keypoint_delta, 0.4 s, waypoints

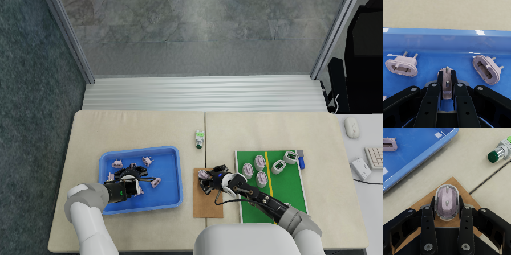R 40 1231 470, -51 75 43, 64 0 77, 37. L -261 1243 520, -10 71 70, 99 0 14, 13. Camera 1266, -1 87 50, 100 1 0

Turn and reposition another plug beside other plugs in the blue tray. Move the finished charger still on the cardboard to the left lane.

R539449474526500539517501503 L534473472441487504471491495
